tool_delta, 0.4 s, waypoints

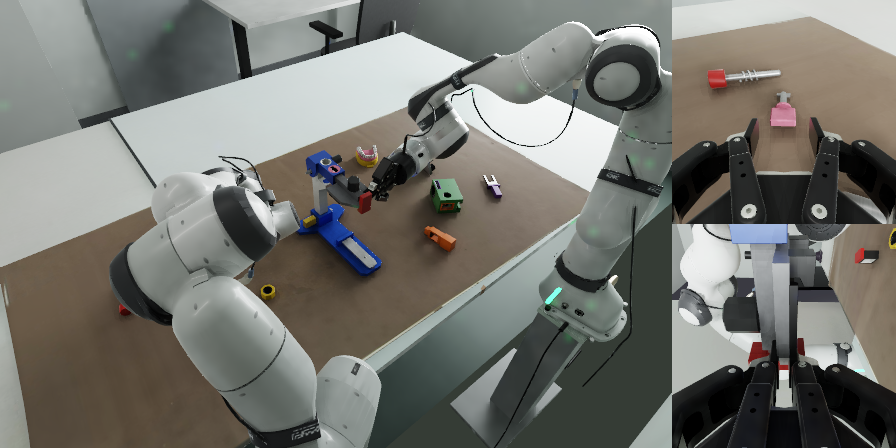R 78 652 757, -63 -1 -77, -2 100 0, 10. L -408 831 687, -90 41 -13, -14 0 99, 52. Camera 868, 0 70 71, 100 0 0

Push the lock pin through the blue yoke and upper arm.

R499494495500501501490 L500500500500500501501
